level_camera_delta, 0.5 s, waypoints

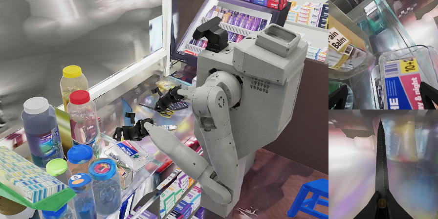R -45 1220 1793, -58 73 36, 53 -1 85, 10. L -209 1149 1441, -64 62 46, 76 41 50, 89. Camera 1275, 0 56 83, 100 0 0

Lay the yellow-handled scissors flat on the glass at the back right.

R450513610499536500490
